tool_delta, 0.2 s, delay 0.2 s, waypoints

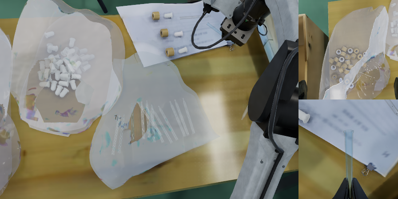R 305 624 520, -5 97 23, 52 -18 83, 5. L -319 394 242, -4 87 49, 100 0 8, 98. Camera 707, 16 88 46, 98 -18 0

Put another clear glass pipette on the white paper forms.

R535534518489505423495 L500500500500500500501
